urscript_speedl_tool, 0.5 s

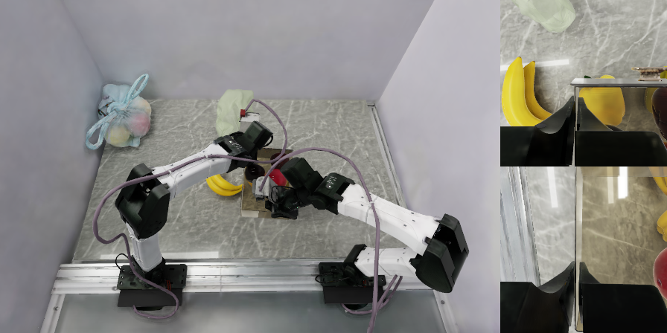R 90 806 329, -64 77 3, 5 0 100, 3. L 4 795 535, 4 69 72, 100 1 -6, 3. Camera 950, 2 85 52, 100 -2 0

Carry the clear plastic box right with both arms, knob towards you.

speedl(in_tool([-0.159, 0.007, -0.103, -0.10, 0.00, 0.12]), a=5) # right
rq_move(255) # right
speedl(in_tool([-0.005, 0.222, 0.036, -0.10, -0.01, 0.11]), a=5) # left
rq_move(255) # left
